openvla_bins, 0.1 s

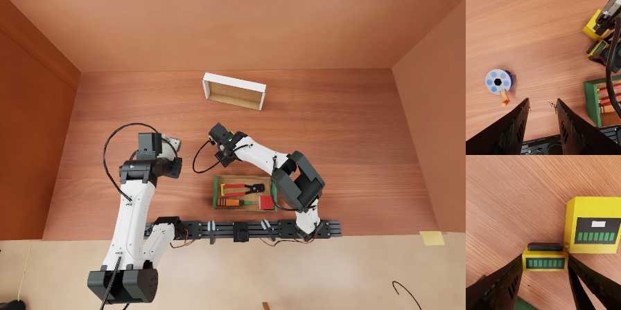R -19 1 898, -12 14 98, 76 -63 18, 61. L -215 34 753, 8 -3 100, 97 23 -7, 41. Camera 878, 0 -30 -95

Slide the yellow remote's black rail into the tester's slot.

128 128 128 128 128 128 165 128 128 128 128 128 128 110
